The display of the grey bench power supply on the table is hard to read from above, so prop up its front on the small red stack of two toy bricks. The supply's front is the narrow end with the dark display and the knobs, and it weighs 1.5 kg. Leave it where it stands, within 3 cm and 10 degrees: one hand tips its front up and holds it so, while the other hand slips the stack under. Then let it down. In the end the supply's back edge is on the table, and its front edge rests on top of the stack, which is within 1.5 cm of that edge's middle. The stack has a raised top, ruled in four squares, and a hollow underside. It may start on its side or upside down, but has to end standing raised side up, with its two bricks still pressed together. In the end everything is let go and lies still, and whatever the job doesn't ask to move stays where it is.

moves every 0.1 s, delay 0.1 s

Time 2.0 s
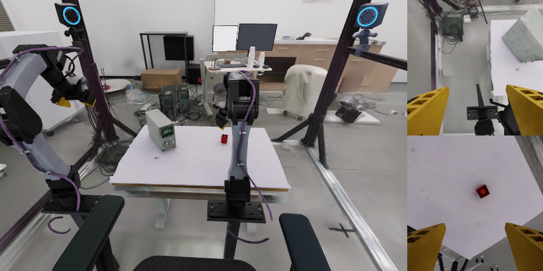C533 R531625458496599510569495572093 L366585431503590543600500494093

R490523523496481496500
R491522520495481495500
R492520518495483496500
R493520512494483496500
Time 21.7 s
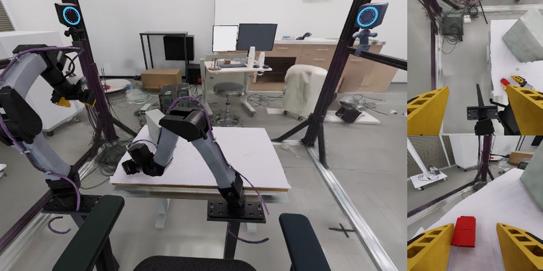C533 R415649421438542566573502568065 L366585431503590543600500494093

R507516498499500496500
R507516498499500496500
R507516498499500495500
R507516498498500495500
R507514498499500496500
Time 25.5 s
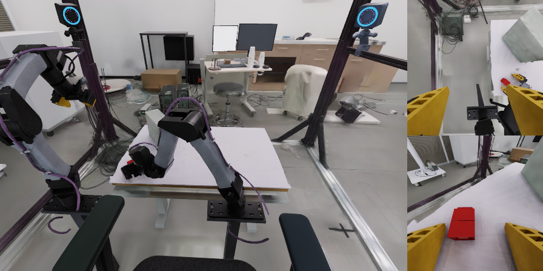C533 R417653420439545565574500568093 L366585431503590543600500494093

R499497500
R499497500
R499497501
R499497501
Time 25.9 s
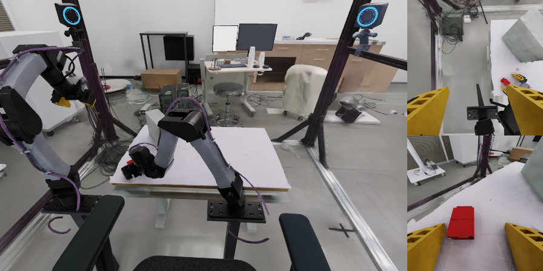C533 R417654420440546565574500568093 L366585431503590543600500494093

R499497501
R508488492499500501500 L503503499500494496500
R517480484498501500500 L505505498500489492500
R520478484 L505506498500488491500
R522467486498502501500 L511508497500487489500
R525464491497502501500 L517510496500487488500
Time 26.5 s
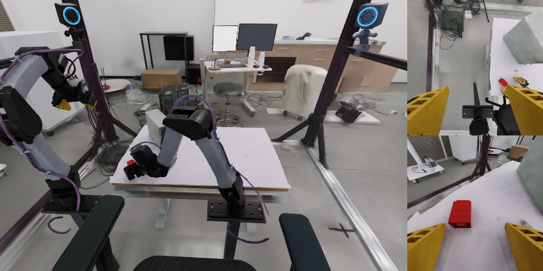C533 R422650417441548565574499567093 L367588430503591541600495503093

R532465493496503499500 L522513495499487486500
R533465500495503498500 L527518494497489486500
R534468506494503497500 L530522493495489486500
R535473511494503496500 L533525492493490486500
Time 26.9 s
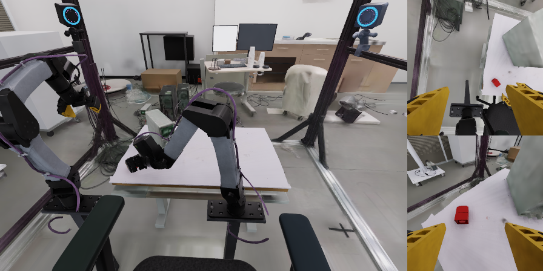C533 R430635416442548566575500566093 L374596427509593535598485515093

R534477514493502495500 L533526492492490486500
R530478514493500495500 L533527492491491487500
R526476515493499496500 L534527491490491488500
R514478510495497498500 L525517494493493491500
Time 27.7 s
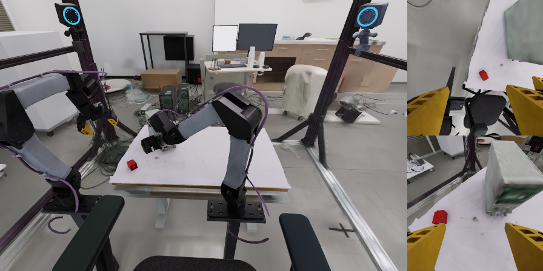C533 R446624430452559565581500559093 L391612421520597516593477530093

R512463528497496500500 L530534490483493496500
R512467527496496499500 L529532490483492496500
R509473529495496498500 L527532489483490498500
R506481531494496497500 L526532488482490499500
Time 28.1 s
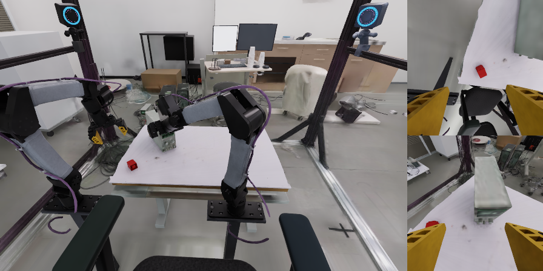C533 R451614441454560566582501557093 L399620419520598502591480536093

R503489530494496496500 L525530488483490500500
R501498517494495497500 L517521490487491499500
R497503511494495497500 L514519490488490500500
R494504510495496498500 L513518490487490501500
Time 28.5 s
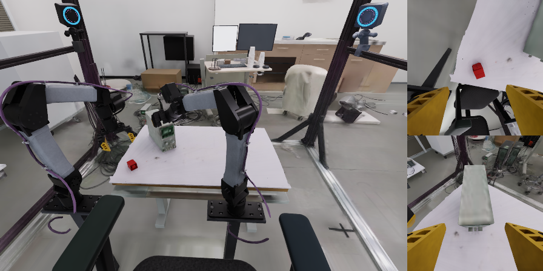C533 R454611451457565563583500556093 L406628418520598491588486546093

R492503514496497499500 L514521489486490502500
R494502514497497500500 L512520488487491502500
R495499509498497500500 L509514489490492501500
R495496505499497501500 L506511489491492501500
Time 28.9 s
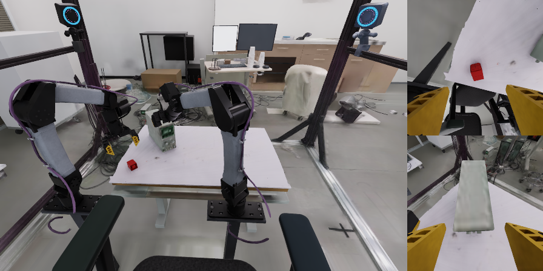C533 R453614455459568561583500556093 L410633417519597484585492553093

R495494502499497502500 L505511489490491501500
R495494501500497502500 L505513489489491502500
R495495501500497502500 L505514488489491502500
R495495501500497502500 L505513488490491502500
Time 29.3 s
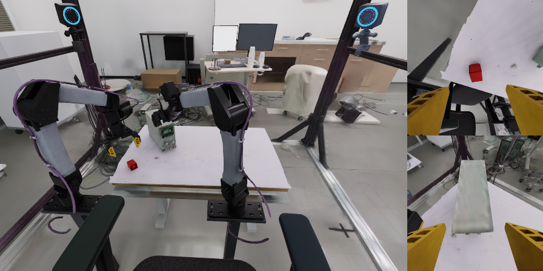C533 R453613455459568561583500556093 L411634417519597482581495558093

R495495501500497502500 L505511488490491501500
R495495501500497502500 L503508488492493501500
R495495501500497502500 L502506489492496501500
R495495501500497502500 L501505488493497501500
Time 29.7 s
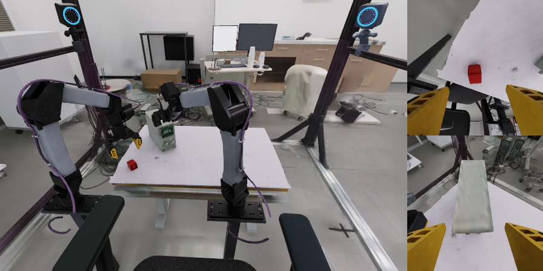C533 R453613455459568560583500556093 L412636417519596480577498564093

R496496501500497502500 L501504489493498501500
R498497501 L501504489494499500500
L501504489494499500500
L501504489494499500500
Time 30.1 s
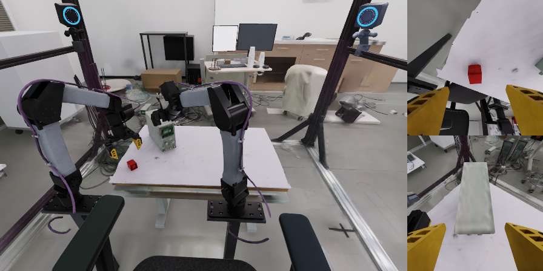C533 R452612455457568559582501558093 L412637417519596480576498564093

L501504489494499501500
L501504488494499501500
L501504488494499501500
L500504489494499501500
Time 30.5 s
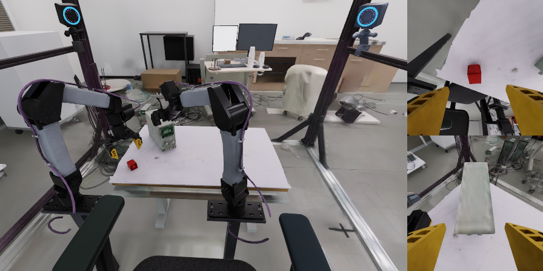C533 R452612455456568559581502558093 L413637417520596480576498564093

L500504489494499501500
L500504489494499501500
L500504489494499501500
R497500504500501500500 L502514488494499501474
R494501507500502500500 L504523486494499501474
R493502508500503500500 L505527487494499500486
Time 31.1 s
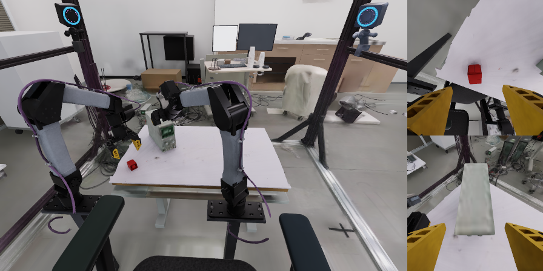C533 R451612456456567559581502558093 L413638416519596479576499565075

R495503506499503499500 L506524492496499500500
R497504504499503500500 L506518496
R498504502500503500500 L505515496
R499505500500503500500 L503513495
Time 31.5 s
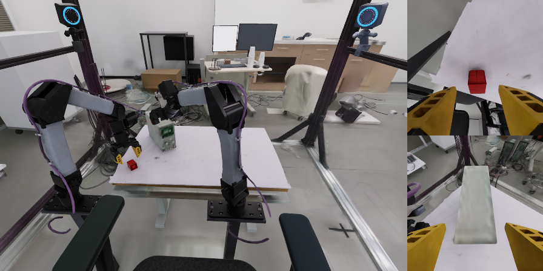C533 R449613459456568559581502558093 L414645414519596477576501564068

R499506501500503500500 L503513494
R499507501500504500500 L503512494497500500500
R499507502500504500500 L502512493497500500500
R499506502500504500500 L502511493497500500500
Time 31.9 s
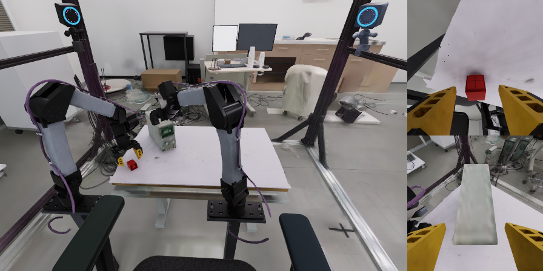C533 R449614459457568559581501558093 L415648414519596478576500564068

R500505502501504501500 L501509493496499500500
R500503502501504501500 L501506493496499500500
R500501502501504501500 L501504493496499500500
R500501501501504501500 L500503492496499500500
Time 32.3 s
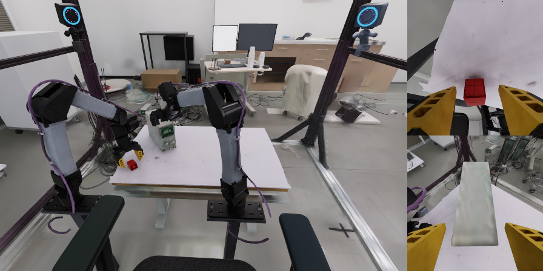C533 R449615459457569559582501558093 L415650414519596478576499564068

R500502501501504501500 L500503492496499500500
R500501501501504501500 L500503492496499500500
R500502502501504501500 L500502492496499500500
R500502501501504501500 L499502492496500500500
R500502501501504501500 L499503492496500501500
R500502501501504501500 L499502492496500501500
R500501502501504502500 L499502492496500501500
R500501501501504502500 L499502492496500501500
R499502501501503501500 L499503492496500501500
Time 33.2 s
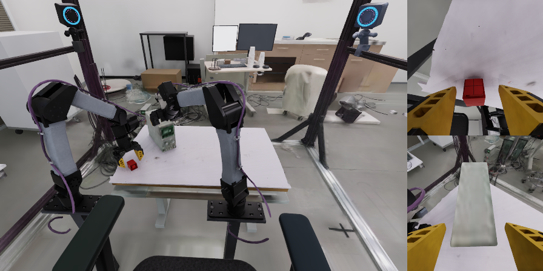C533 R449614459458569560582501557093 L415650414519596478576499565068

R499503500 L499502492496500501500
R499503500 L499502492496499500500
R499503500 L499502492496499500500
R499503499 L499502492496499501500
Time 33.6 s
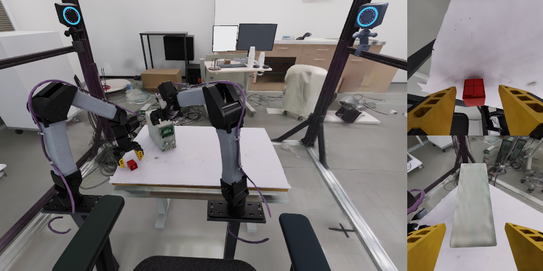C533 R449614460458568560583501556093 L415650414519596478576499564068

R499503499 L499502493496499501500
R499503499 L499502493497499501500
R499503499 L499502493497500501500
R499503499 L499502493497500500500
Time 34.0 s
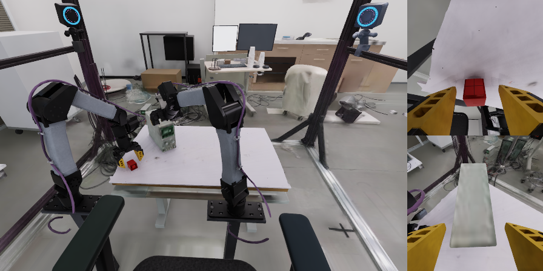C533 R449614460459568560583501556093 L415650414519595477576500565068

R499503499 L499501494497500500500
R499505498 L498501494497500500500
R500505498 L499501494497500500500
R500505498 L499501494497500500500
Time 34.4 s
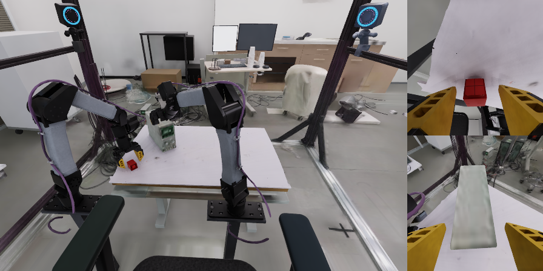C533 R449614460459567562584501555093 L415650414519595477576500565068

R500505498 L499501494497500500500
R498505496 L498501495497501500460
R496505495499499500500 L498501496497502501460
R497515496 L498501496497502501460
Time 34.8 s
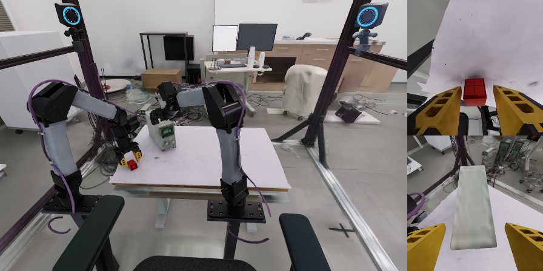C533 R449614460459567562584501555093 L415650414520595477576500565041

R499525498 L498500496497502501468
R500535498 L498500496497502501469
R499538500 L498500496497502501469
R499533501 L498492494501503503490
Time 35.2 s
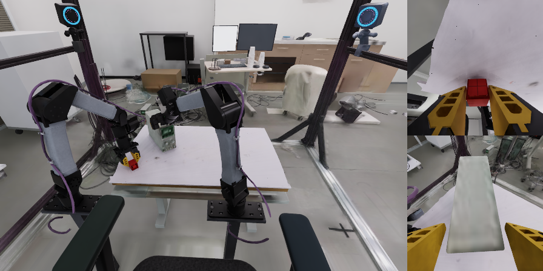C533 R449621459459568561584501555093 L415651414520595477576500565033

R498526502 L499484493504503505490
R498513502 L499478490511504509490
R498505502 L498473489518504512490
R498501501 L495473489523503515490
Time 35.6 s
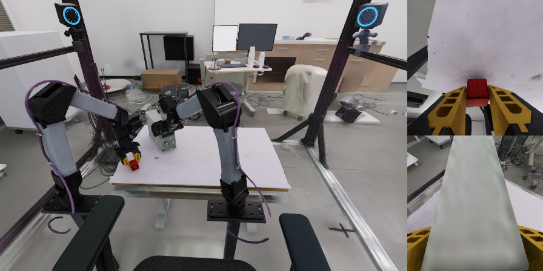C533 R449629459459568561584501555093 L418648411517597480580499560033

L490480488523501517490
R500504499499499500460 L488486490524499519490
R501504498499499499460 L488488493525498519490
R501505498499499499460 L490488497527498518490
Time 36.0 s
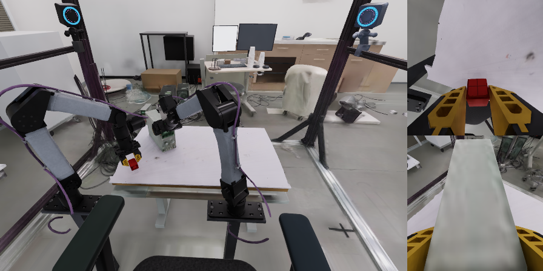C533 R448628460458567562584501555082 L420643404502600503586497552033

R501505498499499499460 L492488501529497517490
R501497498498499499460 L493488506530497516490
R500490498 L495488509531497516490
R500483499496499498490 L498488514531497515490
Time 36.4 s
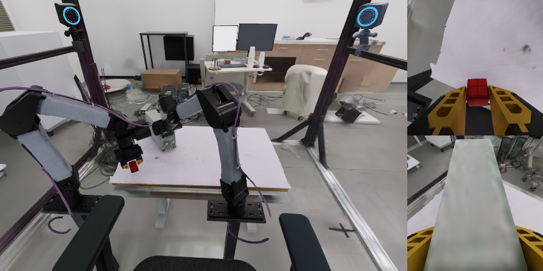C533 R448628460458567562584501555082 L422642400490596526589497546033

R499475501494499496490 L500490517531497516490
R497470503492499495490 L504490522532498516490
R497465505491499494490 L509486527533499514490
R495463509491498494490 L516482532534500512490
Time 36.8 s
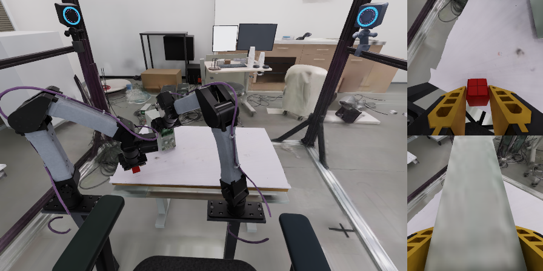C533 R447626461463574556584502554082 L425646402475585547590502544033

R494462510490498493490 L519481535534501512490
R492464511490497494490 L523480538534502512490
R492466512491497495490 L525480539534504513490
R494470510493497496490 L527479542534505513490
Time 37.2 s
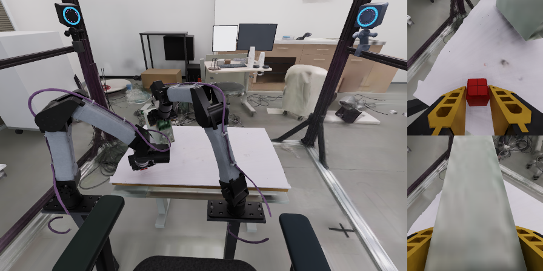C533 R443621465470584546584501554082 L431647410467567566591504542033

R495473508495497497490 L529478543534506513490
R499477504498497499490 L532478544532506511490
R502479501 L534477545530505510490
R503481500501497502490 L525477534523504506490
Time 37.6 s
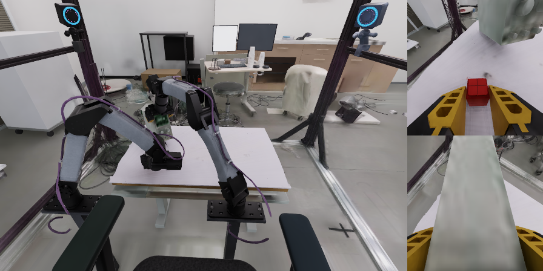C533 R441619467473587541584501554082 L439648419464549579592506538033

R503481499502497502490 L523478535517503505490
R503481499502497502490 L522479534513502504490
R503481499502497502490 L522482531511502503490
R503481499502497502490 L520485528509501503490
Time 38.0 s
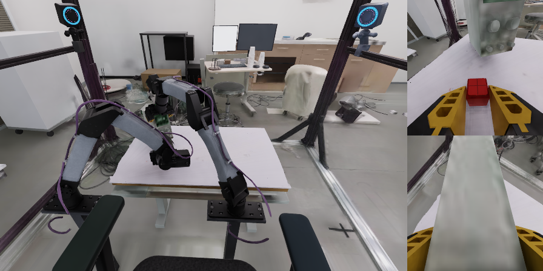C533 R441619467473587541584501554082 L447647427465540585593504537033

R503481499502497502490 L517486525508501504490
R503481499502497502490 L518486524508501503490
R503481500502498501490 L514486522508500503490
R503482499 L511486519508500503490
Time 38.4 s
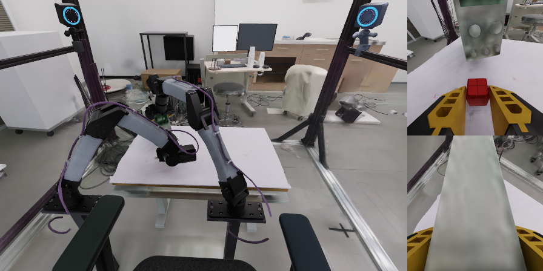C533 R442619467473587540584501554082 L452647432466540585593504536033

R502482499 L510486517508500503490
R500483501503499502490 L508486516508500504490
R499483501503499502490 L508486515508499503490
R499483501503499502490 L507486516508499503490
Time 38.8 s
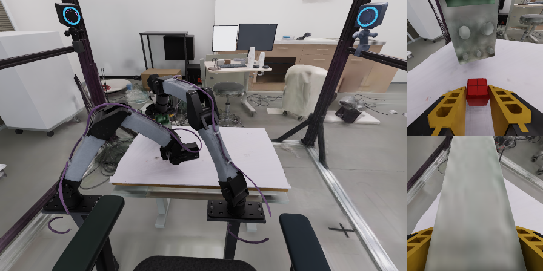C533 R442619467473588539584502555082 L456647435466540585594504535033

R500483501503499502490 L506486515508499503490
R499483502503499502490 L502487513508499504490
R499483502504499502490 L500487512508499504490
R499483502504499502490 L498487511508499505490
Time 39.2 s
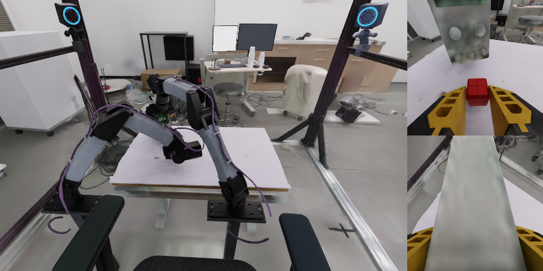C533 R443618466473588539583502555082 L459647436467539586594503535033

R498483502504499503490 L498486511508499504490
R498483502504499503490 L498486510508499504490
R498483503504499503490 L498486510508499504490
R499483503504500502490 L498486510508498504490
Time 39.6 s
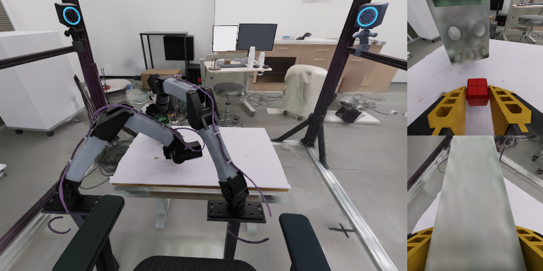C533 R443618466473588539583502555082 L459647436467539586594503535033

R499483503504500502490 L498487510508498503490
R498483503504500502490 L497487510508499504490
R498483502504499503490 L495487509507499504490
R498483503504499503490 L495487509507498504490
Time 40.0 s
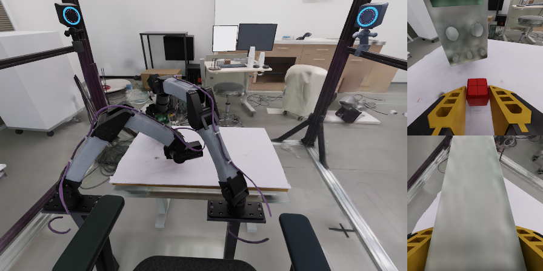C533 R443618466473588538583502555082 L459647436467539586594503535033

R498483503504500503490 L495487509507498504490
R498483503504500503490 L495487509507498504490
R498483503504500503490 L495487509507498504490
R498483503504500503490 L490494515507495504490
R498483503504499503490 L486501520507493504490
R498484503504499503490 L485503521507492504490
R498483503504500503490 L485502520507492504490
R498483503504500503490 L488498517508492503490
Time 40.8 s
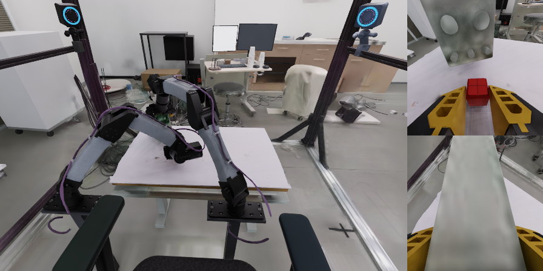C533 R443618466473588538583502555082 L457651440461539583591505540033

R498483503504500503490 L490495515508493503490
R498483503504500503490 L489496514507494503490
R498483503504500503490 L488496511506495504490
R498483503504500503490 L488498511505496504490
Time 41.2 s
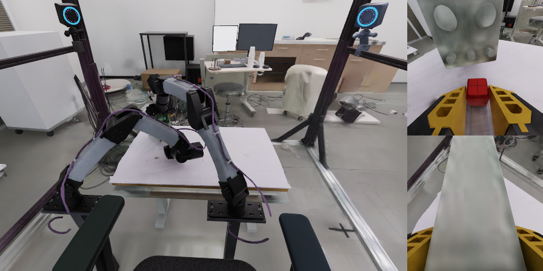C533 R443618466473588538583502555082 L456651443457537583589503545033

R498484503504500503490 L488500512505497504490
R498484503504500503490 L488501512504498504490
R498484503504500503490 L488503512504498504490
R498484503504500503490 L490503510504499504490
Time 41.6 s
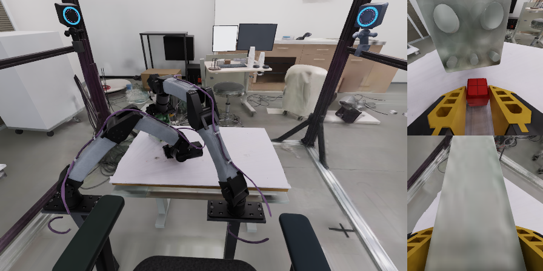C533 R443618466473588538583502555082 L455652444456536582589502546033

R498485503504500503490 L491503508503499504490
R498485503504500503490 L491502507503499504490
R498484503504500503490 L491502506502499504490
R498485503504500503490 L491502506502499504490
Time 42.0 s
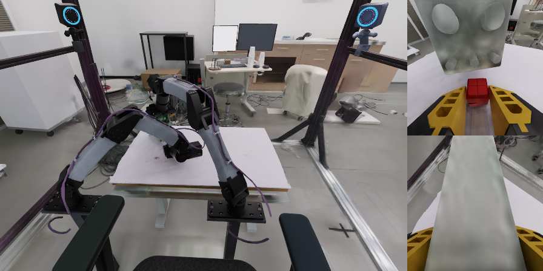C533 R443618466473588538583502555082 L455652445456535583589502546033

R498485503504500503490 L491502506502498504490
R498485503504500503490 L491502506502498504490
R498485503504500503490 L492502506502498503490
R498485503504500503490 L492502506501498504490
R498485503504500503490 L492502506501498504490
R498485503504500503490 L492502506501498504490
R498485503504500503490 L492502506501498504490
R498486503504500502490 L492502506501498504490
R498486503503500502490 L492502505501499503490
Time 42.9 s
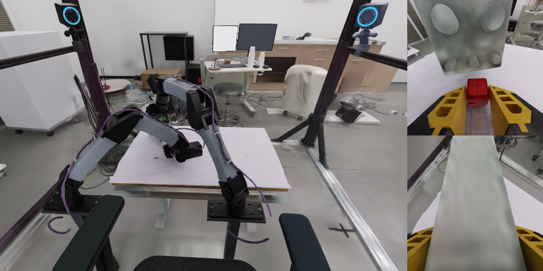C533 R443618466473588538583502555082 L454652446456534583589502547033

R498486503503500502490 L494502503
R497487504504500503490 L497502500
R495488507505500504490 L499502499
R495489508505500504490 L499502498
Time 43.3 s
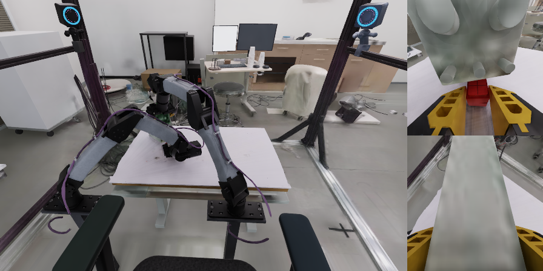C533 R444618465474589537583501556082 L453652447454533582588503548033

R494489508505500504490 L499502498
R494489507505500504490 L499502498
R494489508505500504490 L499502498
R494489508505500504490 L499502498
R494489508505500504490 L499502498
R494489507505500504490 L500502498
R494489507505500504490 L501502498
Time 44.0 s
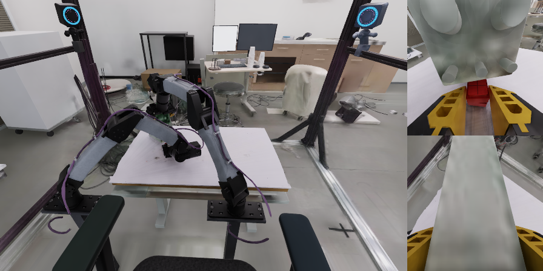C533 R444618465474589537583501556082 L452652447454531583588503548033

R494489507505500504490 L501502498
R494489507505500504490 L501502498
R496491505506500504490 L503501496
R497494503506500505490 L504499494
R499498500507500505490 L504499494
R500500499508500506490 L503499495
